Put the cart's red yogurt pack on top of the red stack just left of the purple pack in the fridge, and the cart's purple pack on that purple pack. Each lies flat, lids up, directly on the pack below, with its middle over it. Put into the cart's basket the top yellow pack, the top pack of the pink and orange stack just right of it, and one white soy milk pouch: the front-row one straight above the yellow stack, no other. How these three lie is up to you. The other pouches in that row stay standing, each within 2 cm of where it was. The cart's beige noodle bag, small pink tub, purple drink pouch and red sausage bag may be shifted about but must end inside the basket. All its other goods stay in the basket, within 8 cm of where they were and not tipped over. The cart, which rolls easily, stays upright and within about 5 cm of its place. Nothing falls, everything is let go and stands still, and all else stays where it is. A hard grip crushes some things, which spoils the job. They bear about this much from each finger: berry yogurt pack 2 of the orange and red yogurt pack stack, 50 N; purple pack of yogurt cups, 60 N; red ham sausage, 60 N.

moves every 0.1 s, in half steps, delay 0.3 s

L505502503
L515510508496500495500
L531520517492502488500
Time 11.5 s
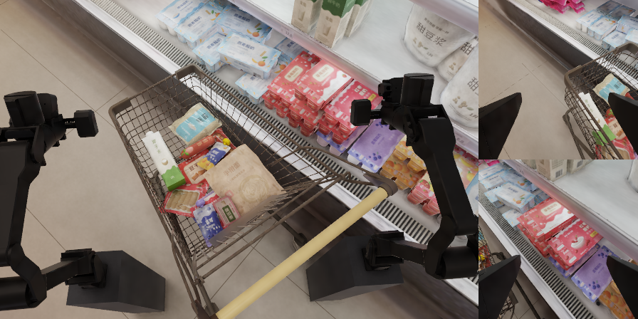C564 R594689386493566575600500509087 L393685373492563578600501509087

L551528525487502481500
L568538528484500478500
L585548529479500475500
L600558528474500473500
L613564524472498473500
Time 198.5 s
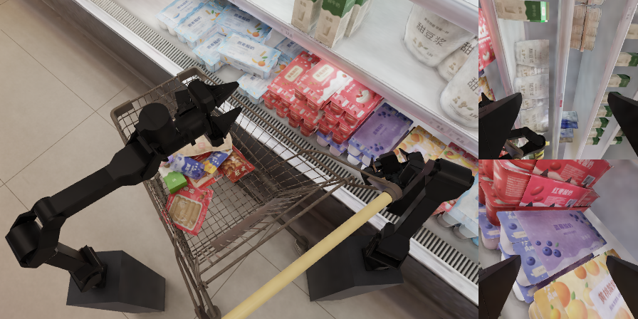C564 R628756383509542590588454513087 L503652364581493558492400499087

hold
hold
hold
hold
hold
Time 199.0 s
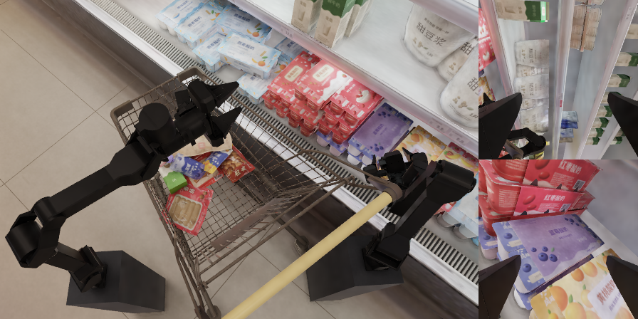C564 R629754383508540592591459510087 L503652364581493558492400499087

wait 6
R515502499497506505500
R553506493496524514500
R601512479494550527500
R637514461495570537500
R653514441499582542500
R654512424503586541500
R635508418506580536500
R604504426506564530500
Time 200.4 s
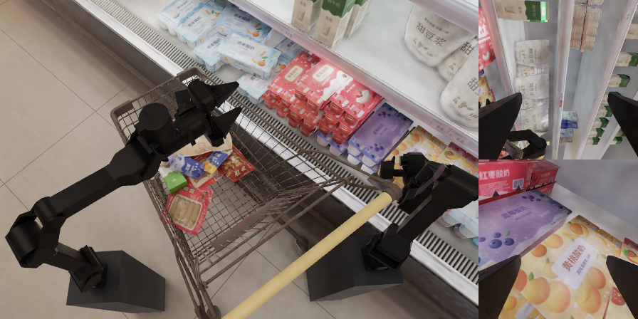C564 R650757378532547582594477476087 L503652364581493558492400499087

R563500450506540517500
R525500479502516506500
R505498496
hold
hold
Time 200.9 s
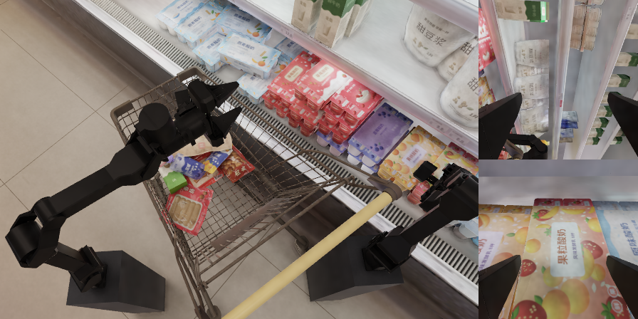C564 R676759361559556559571500430087 L503652364581493558492400499087

hold
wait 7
R506506506500500500479
R516514511500498500479
R520516517500498500493
R520514517500498500509
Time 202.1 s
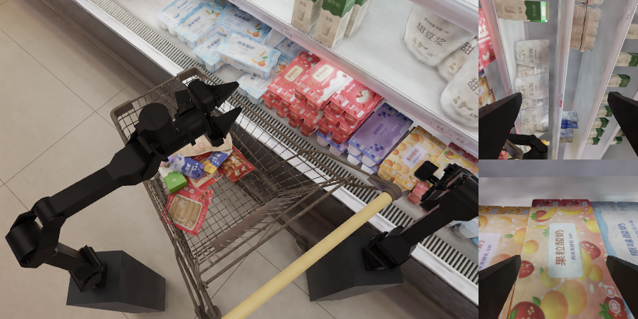C564 R676759361559556558571500429080 L503652364581493558492400499086

R518516515500496500500
R521516514
R514510510
R506516506501498502496
R504526505
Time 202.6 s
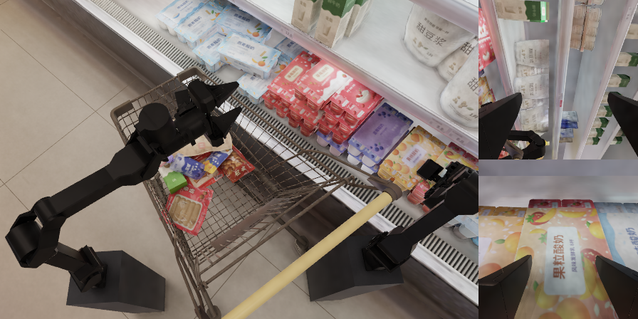C564 R681763365558556560572500431064 L503652364581493558492400499086

R506530504
R506530504
R505530503
R503528503
R491524490
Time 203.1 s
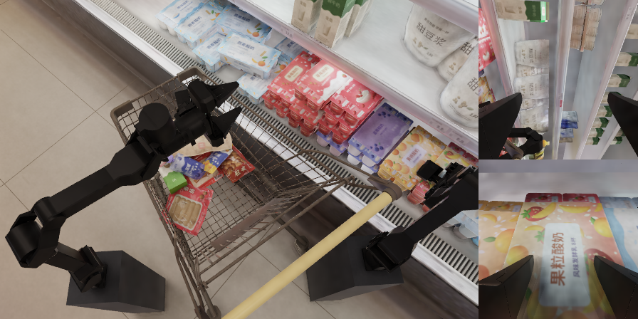C564 R683767367557555561573500432061 L503652364581493558492400499086

R480518479
R472518473
R471518470495500504500
R470518468495500504500
R474518473496500506500
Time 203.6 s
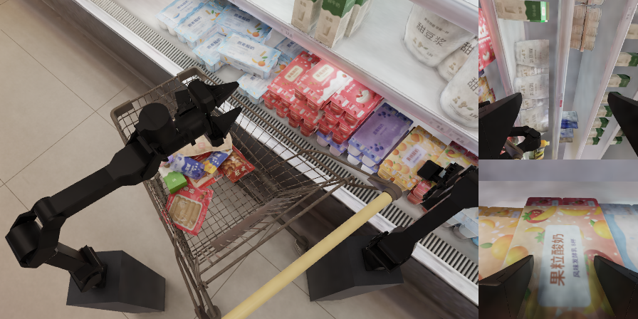C564 R684767367559551563573500432061 L503652364581493558492400499086

R473518475496500506500
R472518471496500506500
R468518468496500506500
R469516470496500506500
R469516470496500506500
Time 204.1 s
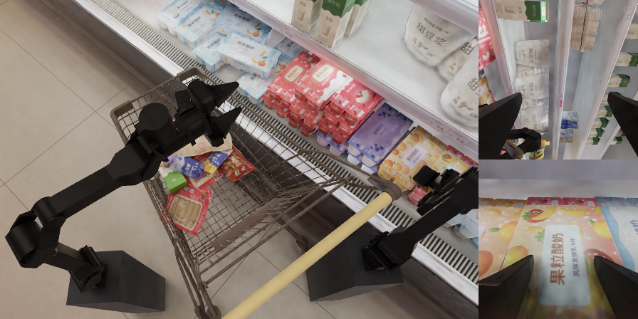C564 R680768363559550563573499432061 L503652364581493558492400499086

R475516475496500506500
R475516475496500506500
R470518472496500506500
R467518469496500506500
R468516468496500506500
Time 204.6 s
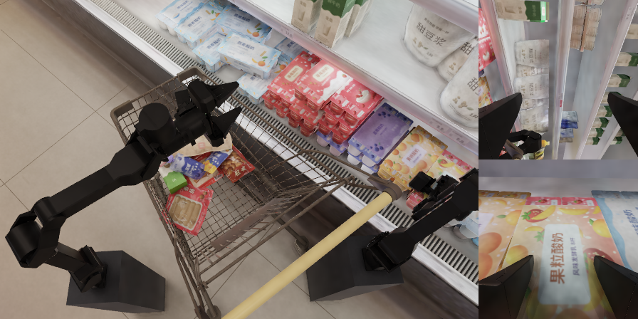C564 R675768358559550564574500432061 L503652364581493558492400499086

R469516470496500506500
R475516475495500504500
R478490478495502504514
R479466480496502506514
R477460468489496504518
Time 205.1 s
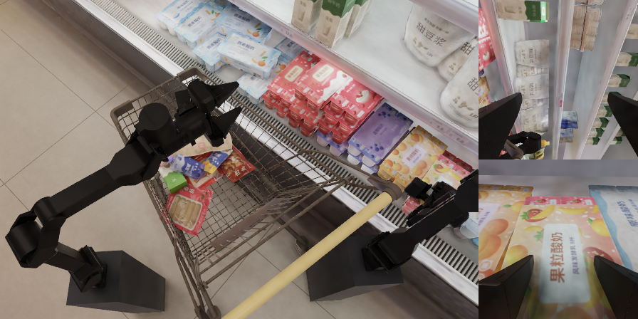C564 R671768352559550564574499433061 L503652364581493558492400499086

R484456463484488497509
R490470463481486494506
R491490467481488494500
R494496470481488494500
R496498480488492496500
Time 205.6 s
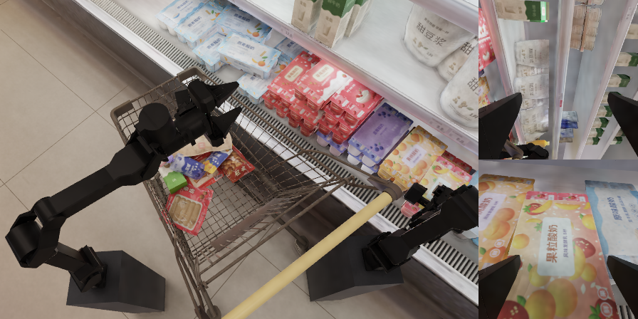C564 R665761344555559559576494435087 L503652364581493558492400499086

R498498480488492496500
R496496476484490497500
R496496470482488496500
R496498480488492496500
R498498482488492496500
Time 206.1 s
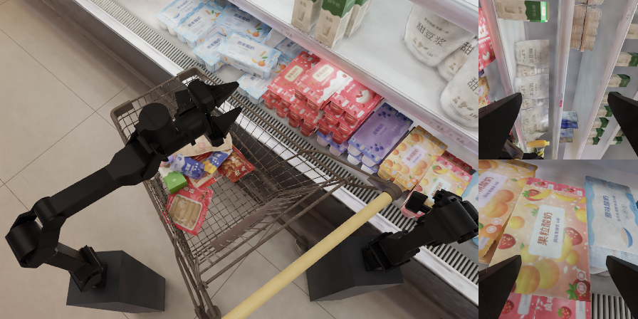C564 R664760337553564556581482444086 L503652364581493558492400499086

R495498478486490496500
R496496474484490495500
R495498478486492496500
R498498480489492497500
R498498482491492497500
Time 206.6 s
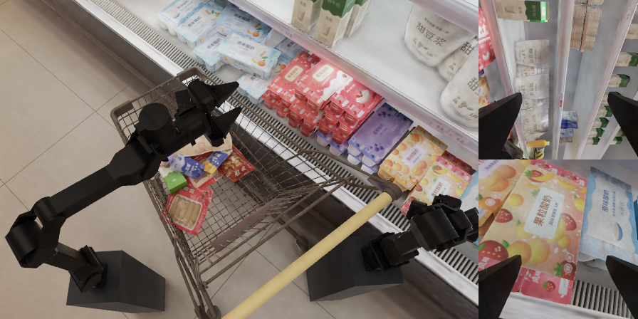C564 R663759331550569552585473454086 L503652364581493558492400499086

R499498484490492495500
R498498486491494497500
R498498486491494497500
R500498487493496498500
R499500490495496497500
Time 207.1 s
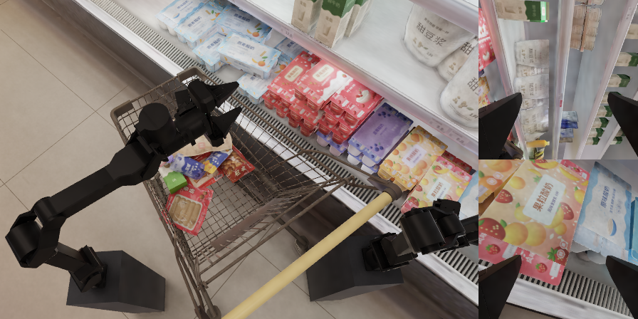C564 R663758327549572549587466463086 L503652364581493558492400499086

R499500492495496497500
R497500492493496498500
R497500491494496500500
R499498490496498499500
R499498490495498497500
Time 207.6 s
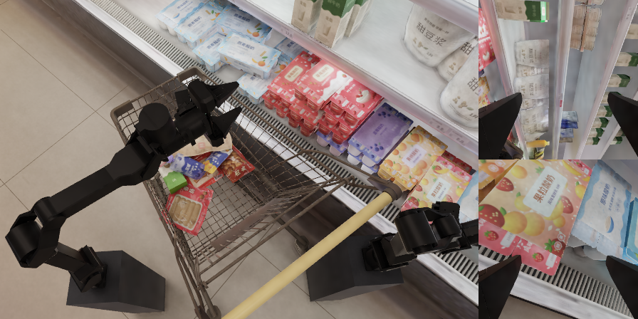C564 R663758324549574547587462469086 L503652364581493558492400499086

R497500492495496497500
R499500492495496497500
R499500490494496500500
R499498492494496500500
R499498492495496497500
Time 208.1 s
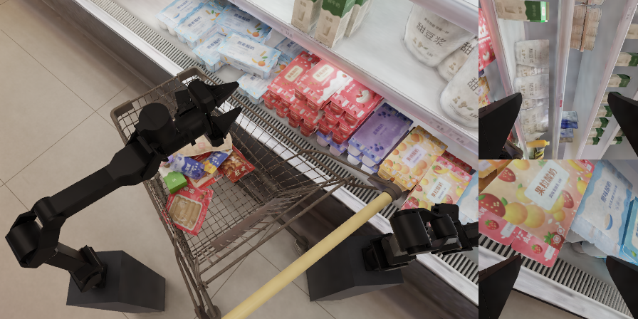C564 R662757322549575545587459473086 L503652364581493558492400499086

R497500492
R498500494
hold
hold
hold
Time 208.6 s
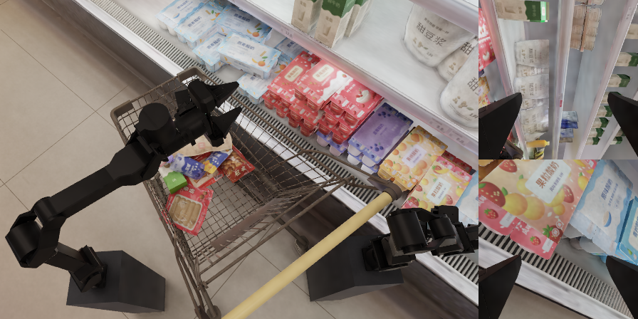C564 R662757320548576543587457477086 L503652364581493558492400499086

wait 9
R501514502498500501500
R503524501
R503530501498498501500
R504530501
R503532501499498503500
R503530501
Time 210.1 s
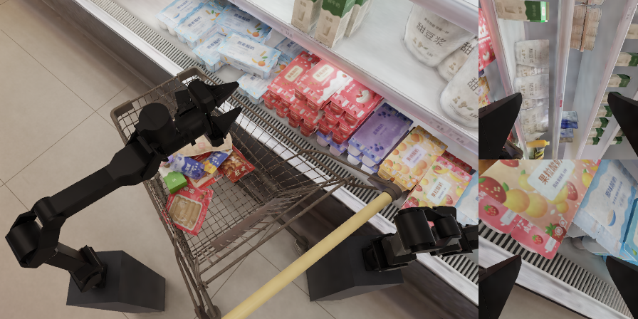C564 R662760320548577543588457478086 L503652364581493558492400499086

R503528501498496501500
R501528502
R501528504
R503528503
R505530503
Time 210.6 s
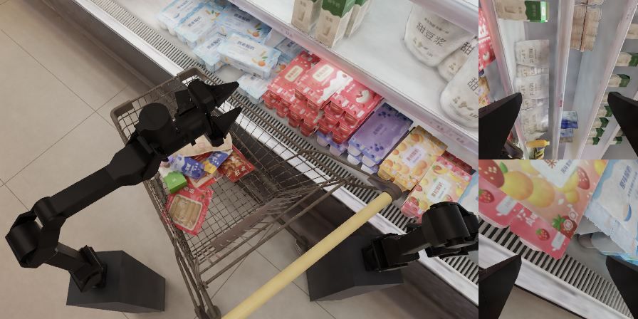C564 R663768320546578543589458480086 L503652364581493558492400499086

R505530503500498500500
R504530505
R506528504
R506528506
R506524504500498500500
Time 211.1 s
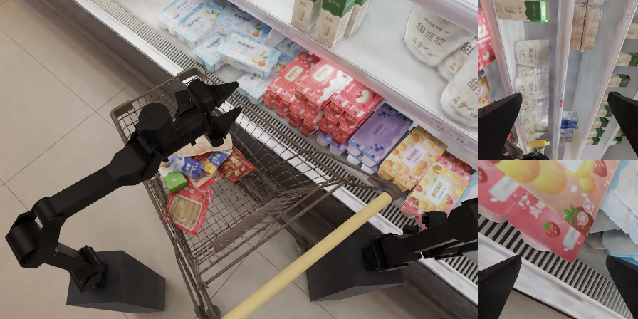C564 R664775321546578543589458481086 L503652364581493558492400499086

R509522508503498497500
R515520512504498494500
R518518517506500494500
R518520517506500494500
R516522516506500494500
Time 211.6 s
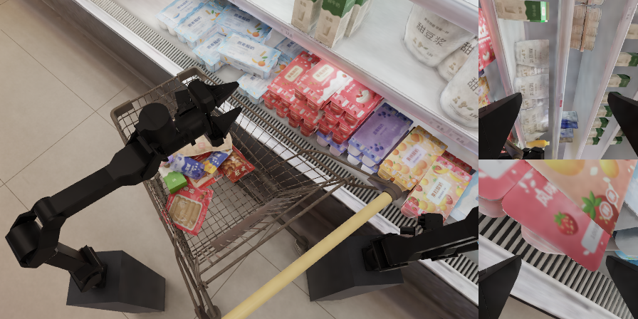C564 R665782322546577544589458482086 L503652364581493558492400499086

R516520516508500493500
R516520516506500494500
R515516512504500494500
R509488510
R504462505501500497500
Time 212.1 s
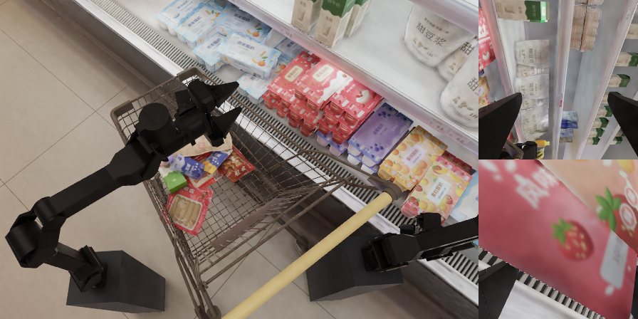C564 R669787326550572549586454479086 L503652364581493558492400499086

R503448503503500497500
R503448503
R507446508502496493500
R508446512501494491500
R509448514498492486500
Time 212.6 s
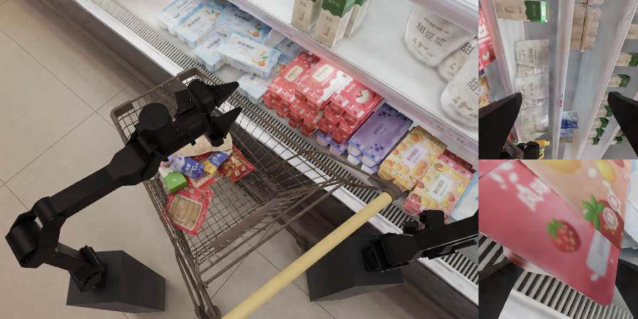C564 R671781328552570550585452478086 L503652364581493558492400499086

R510446518496488482500
R508448518494482477500
R507452521492480471500
R504460520488478470500
R502464520484476471500
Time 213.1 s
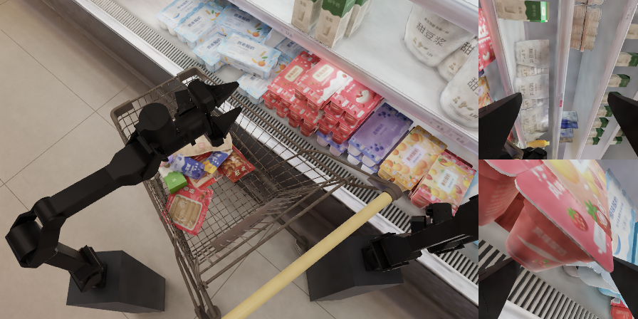C564 R673768331555565553581444484086 L503652364581493558492400499086

R502470520483474474500
R500476519483474474500
R498478520483476474500
R494478521483476474500
R492480521485476473500
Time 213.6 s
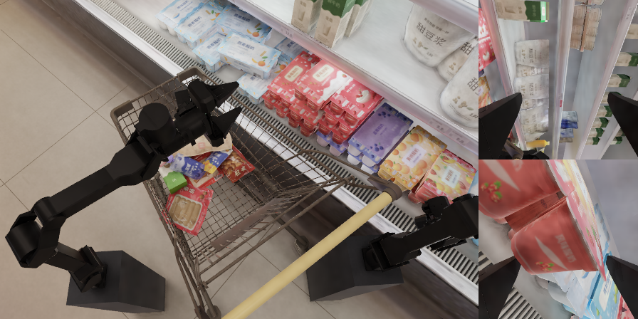C564 R673760336557559557567426508086 L503652364581493558492400499086

R490484520485476473500
R490484520484474471500
R490482520484474471500
R494488513490484482460
R497494505498496494460
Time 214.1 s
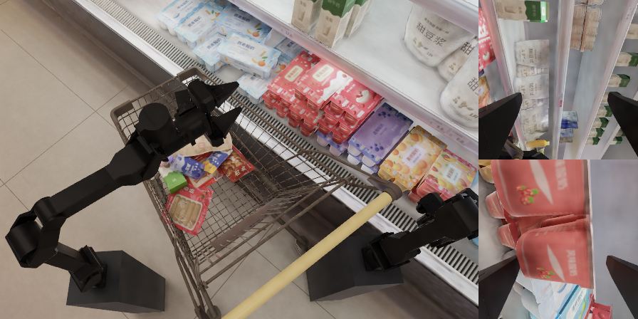C564 R671755341557555562546417531087 L503652364581493558492400499086

R501496502502500499460
R503496501502500499460
R503496501501500497460
R503494503501500497460
R503496503
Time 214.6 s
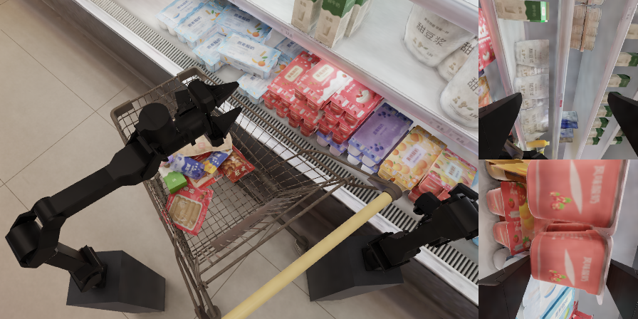C564 R670754342556553564535415540062 L503652364581493558492400499086

R503496501
R499468498
R497438499
R499426496
R499424496
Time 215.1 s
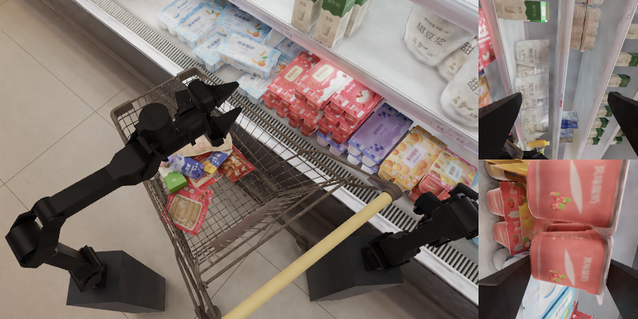C564 R670753343556553564535415540062 L503652364581493558492400499086

R499422496
R499422496
R500452500
R501482502
R501496502
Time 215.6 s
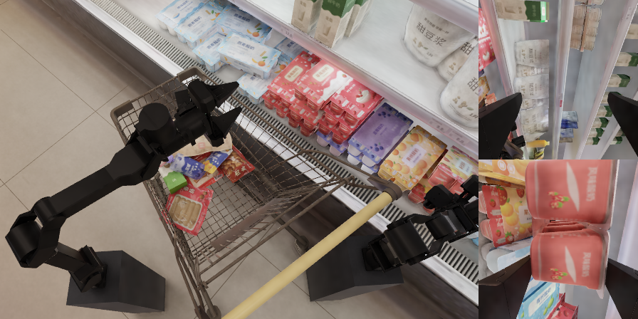C564 R669736341556554564536416540061 L503652364581493558492400499086

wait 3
R500496500
R502492499498502501490
R502488499496504501490
R502482499493504504490
R499478496492506507490
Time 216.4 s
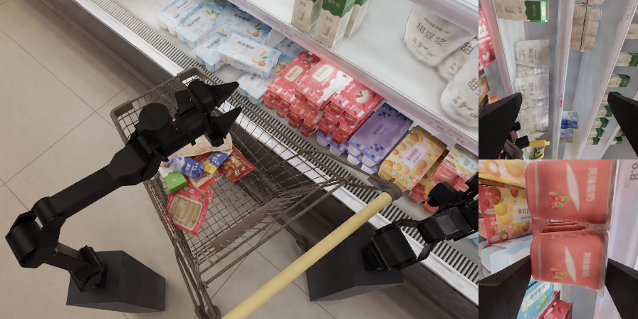C564 R669732341556554563535416540061 L503652364581493558492400499086

R496470495490510508490
R493466492490510508490
R487462487488510508490
R482456483485512507490
R474452477483512506490
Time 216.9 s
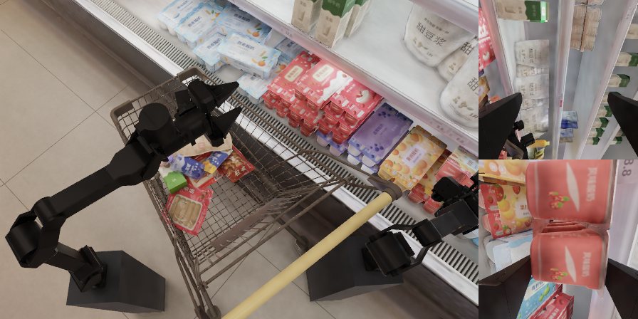C564 R668726341556560556541420544061 L503652364581493558492400499086

R468450473483512506490
R463450466483512506490
R458450461483512506490
R453452454482512504490
R452454451482512502490
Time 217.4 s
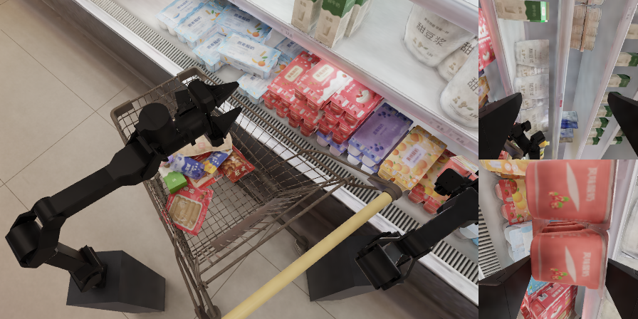C564 R662715335557570542550429550061 L503652364581493558492400499086

R451458449484510501490
R453460448485508501490
R456466449485508501490
R462472454487508500490
R468478460489506499490
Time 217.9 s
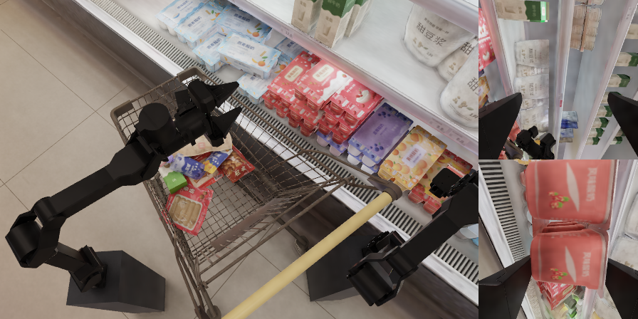C564 R651703324559576527555438555061 L503652364581493558492400499086

R477484470492504501490
R486490482
R495498491
hold
hold
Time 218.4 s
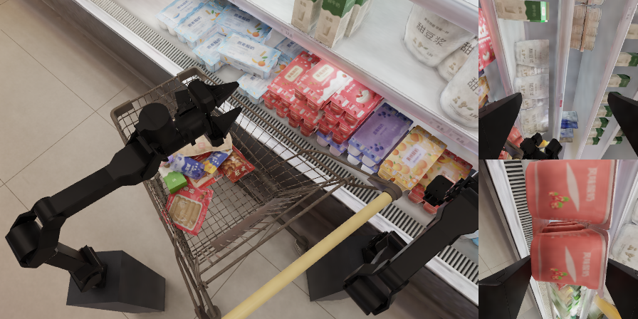C564 R642697315560578518558443558061 L503652364581493558492400499086

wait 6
R500480513506496494490
R492428547530482482490
R473356578559464468490
R439288590585448457490
R394246567599434457490
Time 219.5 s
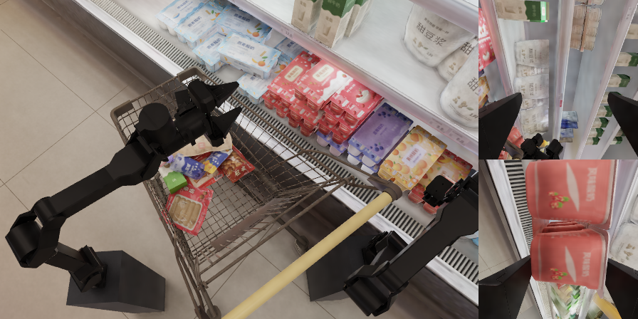C564 R642694316561576521555440558061 L503652364581493558492400499086

R360236517601428460490
R353260462592430467490
R372312433576440475490
R419386438548462486490
R465454470519484494490
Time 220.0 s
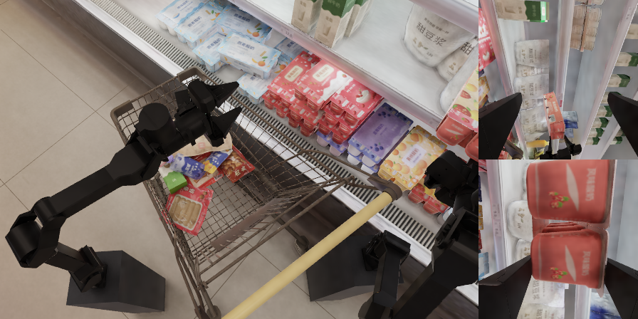C564 R620640329548513587510401509061 L503652364581493558492400499086

R496494499
R504502505
hold
hold
hold
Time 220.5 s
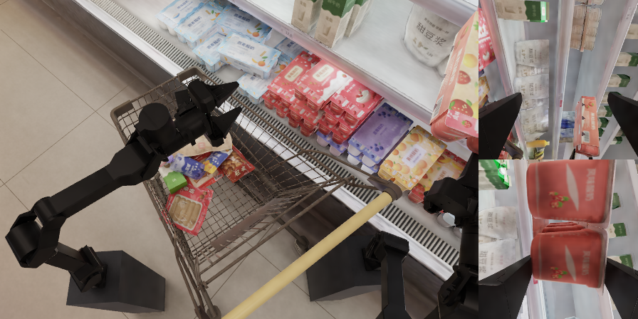C564 R606620319527482595502402481061 L503652364581493558492400499086

hold
R501498508500496500490
R500492532500490500490
R501486567498480501490
R497482604496472499490
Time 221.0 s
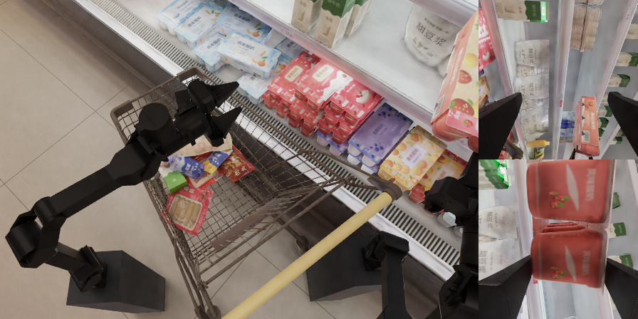C564 R606619319526482595502402480061 L503652364581493558492400499086

R479484633495462497490
R457492655495456497490
R422506671495448497490
R385522675494446496490
R351540667494446496490
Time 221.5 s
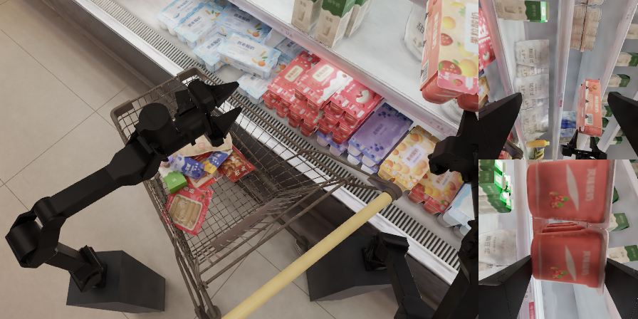C564 R604616342504484599505401484061 L503652364581493558492400499086

R314560646494442496490
R288574612496442495490
R277586576498444494490
R275596540498448494490
R287596505498450494490
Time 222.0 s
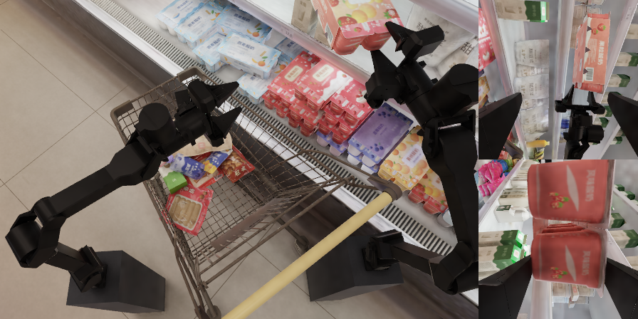C564 R567627386457493590507400495061 L503652364581493558492400499086

R311588482499456496490
R348574468499466498490
R390554467500476500490
R437528476502486499490
R477504489
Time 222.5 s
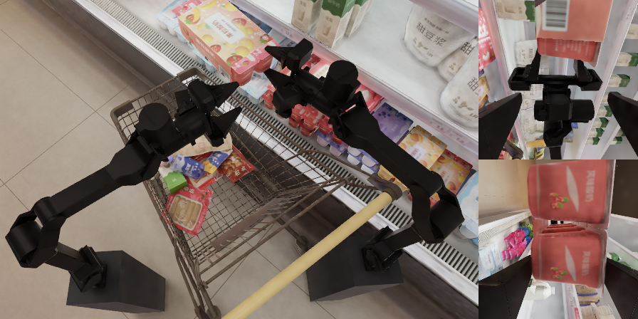C564 R514653391423499563502400501061 L503652364581493558492400499086

R499490496
R504488499
R504490499
R503492497
R503492497
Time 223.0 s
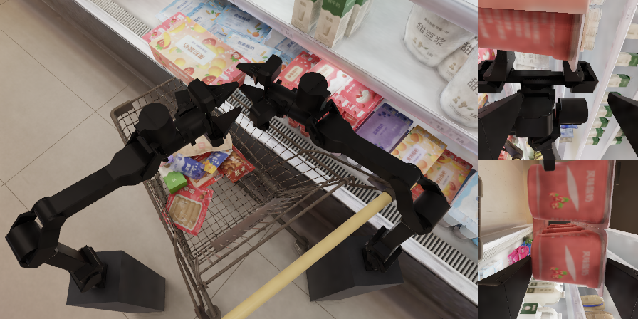C564 R502660388417501556501400502061 L503652364581493558492400499086

R501492497
R502496499
hold
hold
hold
hold
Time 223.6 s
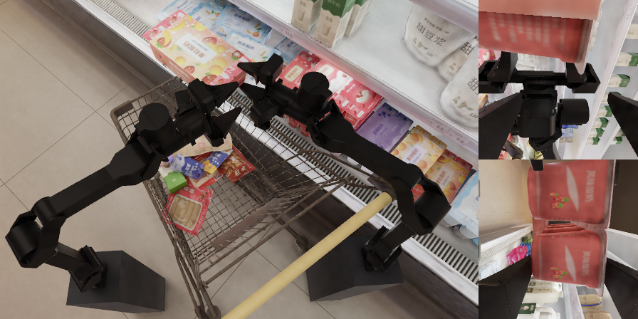C564 R502659388418500557501400501061 L503652364581493558492400499086

hold
hold
L484474482503502495500
L443418443510506486500
L411384409517510482500
L416402418516508484500
L459458459506504494500
L493494492
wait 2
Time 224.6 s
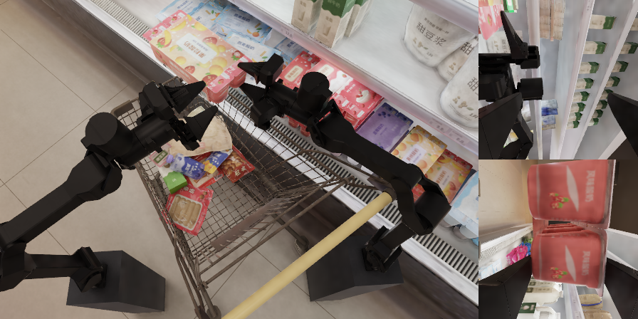C564 R502659388418500557501400501061 L489632349583478552481402490086

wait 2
L478534541496484506500
L416612629485450518500
L352678684476422529500
L355656647479432526500
L426574562489468512500
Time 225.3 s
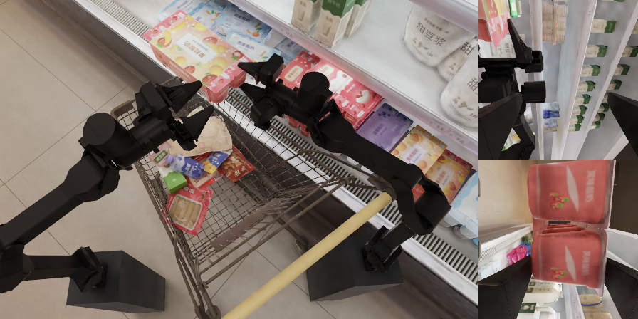C564 R502659388418500557501400501061 L485637355579483559485402491086

L485514511
hold
hold
hold
hold
